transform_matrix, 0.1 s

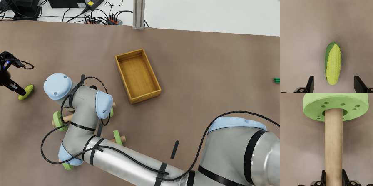R 446 193 54, 1 -2 -100, -93 -37 0, 27. L 536 505 67, 0 0 -100, -47 -88 0, 67. Camera 227 -29 834, 39 -2 -92, 4 -100 4
right matrix: 0.372 -0.928 0.005 0.446 -0.928 -0.372 -0.015 0.193 0.016 0.001 -1.000 0.054; gripper: 0.027
left matrix: 0.883 -0.470 0.000 0.536 -0.470 -0.883 0.003 0.505 -0.002 -0.003 -1.000 0.067; gripper: 0.067

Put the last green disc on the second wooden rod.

right matrix: 0.371 -0.929 0.005 0.446 -0.929 -0.371 -0.015 0.193 0.016 0.001 -1.000 0.049; gripper: 0.012
left matrix: 0.883 -0.470 0.000 0.536 -0.470 -0.883 0.004 0.505 -0.002 -0.003 -1.000 0.066; gripper: 0.068
